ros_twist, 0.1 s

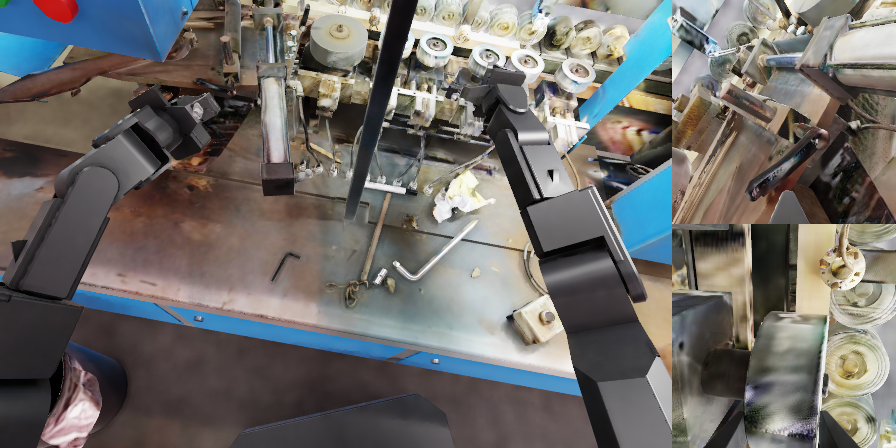R 784 -401 250, 95 -26 -20, 20 -4 98, 32. L 690 182 320, 83 -50 -26, -50 -45 -74, 0. Camera 230 88 766, 42 -16 -89, -18 -98 9

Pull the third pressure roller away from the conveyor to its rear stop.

right_twist: {linear: {x: -0.013, y: 0.004, z: 0.000}, angular: {x: 0.00, y: 0.00, z: 0.00}}
right_gripper: {position: 0.024}
left_twist: {linear: {x: 0.000, y: 0.000, z: 0.000}, angular: {x: 0.00, y: 0.00, z: 0.00}}
left_gripper: {position: 0.000}
